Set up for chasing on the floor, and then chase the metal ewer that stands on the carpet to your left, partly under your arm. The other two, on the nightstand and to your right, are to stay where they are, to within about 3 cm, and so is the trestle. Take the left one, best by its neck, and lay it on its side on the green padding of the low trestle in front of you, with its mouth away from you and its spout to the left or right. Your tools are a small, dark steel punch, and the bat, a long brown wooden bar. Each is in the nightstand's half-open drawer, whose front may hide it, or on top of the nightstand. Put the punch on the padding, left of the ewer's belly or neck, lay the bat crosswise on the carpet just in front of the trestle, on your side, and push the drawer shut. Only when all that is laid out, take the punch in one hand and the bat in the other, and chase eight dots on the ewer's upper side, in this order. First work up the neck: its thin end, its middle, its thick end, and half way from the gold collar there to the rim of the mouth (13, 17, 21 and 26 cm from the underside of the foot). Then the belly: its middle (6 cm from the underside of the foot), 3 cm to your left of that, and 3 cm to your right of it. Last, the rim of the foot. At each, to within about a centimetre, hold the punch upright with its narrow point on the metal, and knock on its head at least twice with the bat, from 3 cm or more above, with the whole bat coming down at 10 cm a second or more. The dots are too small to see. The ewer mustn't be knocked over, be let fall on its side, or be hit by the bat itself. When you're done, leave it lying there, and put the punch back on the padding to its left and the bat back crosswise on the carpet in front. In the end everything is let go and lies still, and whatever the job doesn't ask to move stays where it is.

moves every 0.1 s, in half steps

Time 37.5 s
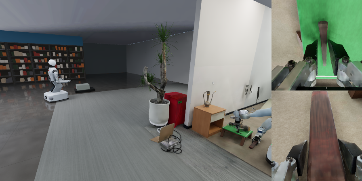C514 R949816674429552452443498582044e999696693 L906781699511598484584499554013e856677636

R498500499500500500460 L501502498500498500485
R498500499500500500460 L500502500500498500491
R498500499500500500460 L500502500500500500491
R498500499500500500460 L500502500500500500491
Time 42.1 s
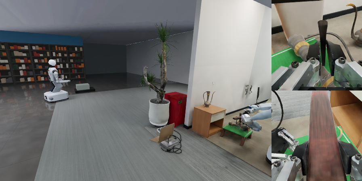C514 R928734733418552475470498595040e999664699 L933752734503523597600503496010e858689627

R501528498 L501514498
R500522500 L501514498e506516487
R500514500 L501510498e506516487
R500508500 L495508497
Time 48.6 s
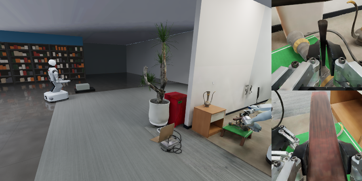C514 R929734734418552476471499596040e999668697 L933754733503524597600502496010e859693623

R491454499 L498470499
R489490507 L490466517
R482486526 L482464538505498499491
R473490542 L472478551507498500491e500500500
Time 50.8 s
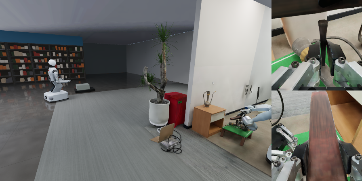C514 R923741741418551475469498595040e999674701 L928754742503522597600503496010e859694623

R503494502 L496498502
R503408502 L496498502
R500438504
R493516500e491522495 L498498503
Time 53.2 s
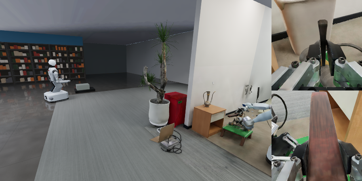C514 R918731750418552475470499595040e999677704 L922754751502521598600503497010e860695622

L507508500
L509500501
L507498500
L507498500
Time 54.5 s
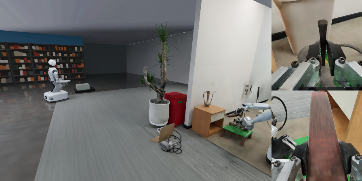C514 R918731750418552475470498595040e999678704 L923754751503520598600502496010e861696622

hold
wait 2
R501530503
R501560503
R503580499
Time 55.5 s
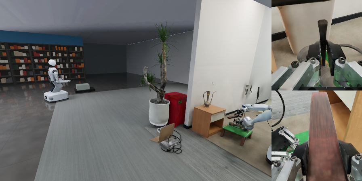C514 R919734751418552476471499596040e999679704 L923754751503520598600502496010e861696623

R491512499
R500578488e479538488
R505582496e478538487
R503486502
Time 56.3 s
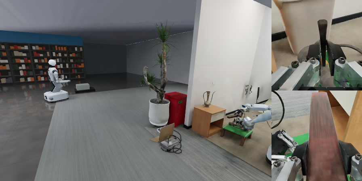C514 R918737751418552475470498595040e999681703 L923754751503520598600502497010e862697622

R505582496
R502490501
R503404499
R500402500e524480498 L501480498
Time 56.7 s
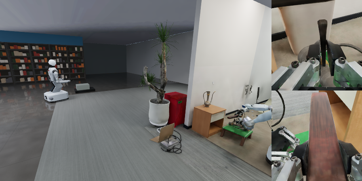C514 R919734751418553476471499596040e999681703 L923754751503520598600503496010e861696622

R493442500e509498496 L501460498
R488484509 L490456520503500499491
R478486529 L480460544505500499491
R470490550 L469480556e510502511
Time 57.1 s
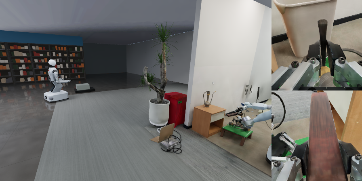C514 R915729755418552475470498595040e999681705 L920750755503521598600503496010e860695622

R470504554 L468490560e518508513
R482512538 L475508541
R492512521 L486518524
R500510507 L497520510
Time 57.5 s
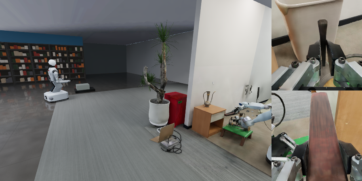C514 R912730761418552475470498595040e999681708 L916753761503520598600503497010e863696624

R499504502 L499514506
L501504505
hold
hold
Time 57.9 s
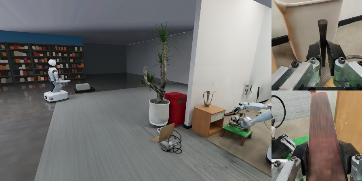C514 R912731761418552475470498596040e999681708 L917754762503519598600502496010e864697624

hold
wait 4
R501528498 L497500501
R501556498
R503578499
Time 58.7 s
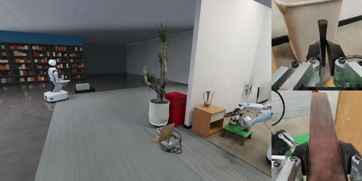C514 R912737761418552475469498595040e999683708 L917754762503519598600502496010e864697624

R503580499
R503492502
R504406500
R501438503
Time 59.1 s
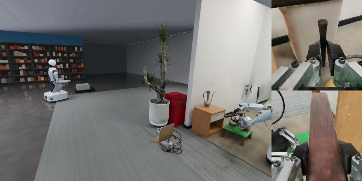C514 R912734762418552475471499596040e999683708 L917754762503519598600502496010e864697624

R492510502
R500580493
R504584498
R503492502
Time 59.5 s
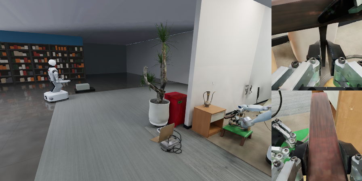C514 R912742761418552475470499595040e999685708 L917754762503519598600502496010e864697624

R503404502
R501438503
R493510500
R501578491
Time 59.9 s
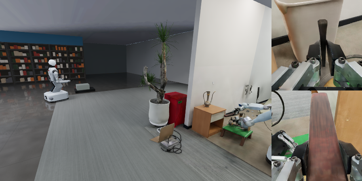C514 R911737761418551475469498595040e999683708 L917754762503519598600502496010e864697624

R505584499
R504492505
R502406501 Le504508493
R499406502 L500482500e498504492
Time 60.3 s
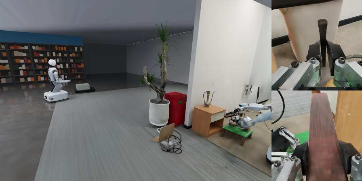C514 R913737761419553475471500596040e999683708 L917754762503519598600503496010e864697624

R493446500 L497464501
R513472471501504498490 L515442479504504500491
R529452452501508498490 L531424460505510499491
R544442415502510501490 L554432425504516498491
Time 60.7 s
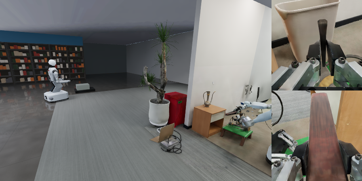C514 R916724757417553480476498597040e999678704 L919746755506520598600503493010e858695618

R551450388501514503490e629478426 L568436403505520499491
R563478368500514500490e632462412 L580460387504524498491e465502430
R562490362500514500490 L580478382502524497491e475510425
R562504367498514499490 L572492387502522497491
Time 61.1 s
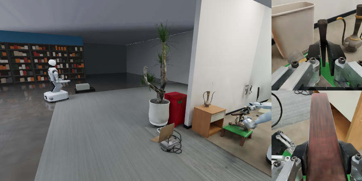C514 R929719735415552492489497599040e999668689 L932740733521518596597503478010e851694606

R559508370498512499490 L571494393504520498491
R542514404498506499490 L550508425503514499491
R523516435497502498490 L532516454501508498491
R509508473 L511514486e508514484
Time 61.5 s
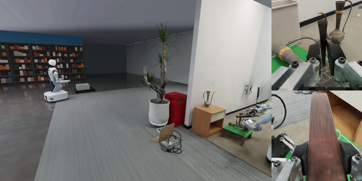C514 R936721720415552496494498600040e999651683 L941744719529518594595503470010e849695600

R506504487 L504514498e510514487
R500500496 L499502506
L499498506
L497498505
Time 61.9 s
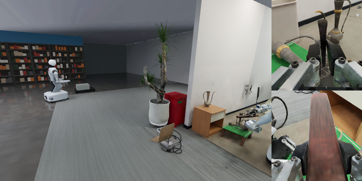C514 R936721719415552496494498600040e999650683 L942745718530517594595502469010e850696598

L497498505
L497498505
L498498503
hold
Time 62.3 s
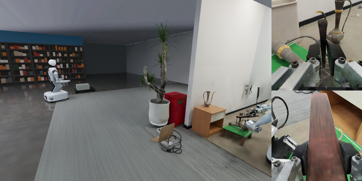C514 R936721719415552496494499600040e999651683 L941745719529517594595503470010e850696598

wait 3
R500530500
R499560502
R502578501
R502576504
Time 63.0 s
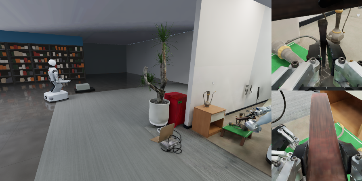C514 R936732719415552496494498600040e999657682 L941745719529517594595503470010e850696598

R503490502
R503404502
R498440503
R494522499
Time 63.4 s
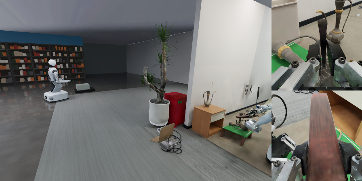C514 R936724719414552496494498600040e999653683 L941745719529517594595503470010e850696598

R500578496
R503578502
R502488504
R502404501e516432500
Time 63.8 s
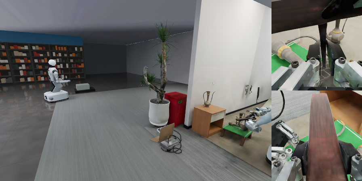C514 R937729719415552496495500600040e999659682 L941745719529517594595503470010e850696598

R499440502e511468497
R495522497
R501578494
R502576504
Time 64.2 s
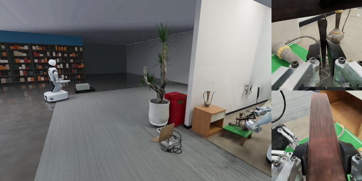C514 R936732719415552496494498600040e999658681 L941745719529517594595503470010e850696598

R503488502
R503404502
R498412503 L501484498
R494464499 L500470500
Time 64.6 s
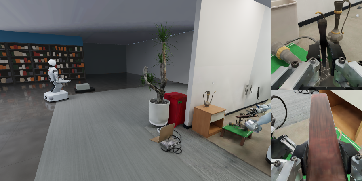C514 R936721720415552496495498600040e999652682 L942743719530517594595503469010e850696598

R490494489 L486470496
R479488485 L474478489
R469492481 L468496483
R466500482 L468506483
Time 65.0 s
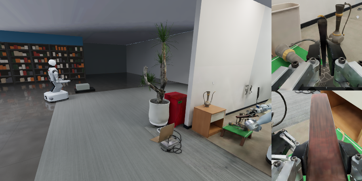C514 R932721717415552496495499600040e999655682 L938739717530517594595503469010e847693595

R477506488 L477520488
R486506492 L485530493
R496506500 L493532496
L497530498e511514490
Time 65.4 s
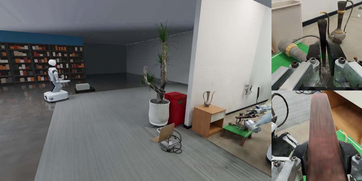C514 R930722715415552496494499600040e999659682 L935744715530517594595503469010e847693593

L499518497e508510491
L496510500
L496502502
L496502502
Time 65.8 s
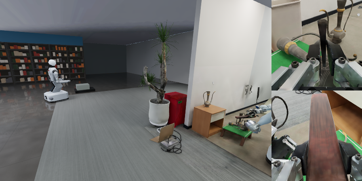C514 R930722716415552496495499600040e999660682 L935745715530517594595503469010e847694593

hold
L497502501
hold
hold
L497502501
L498504499
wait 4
R500528500
R500556500
R501574498
